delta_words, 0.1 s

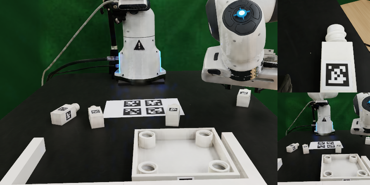R 271 230 718, 29 69 66, 90 2 -43, 61. Camera 283, -1 31 95, 100 3 0

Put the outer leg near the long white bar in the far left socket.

R right 7 down 18 away 4 tipnear 1 cw 1 tipright 1 close 1
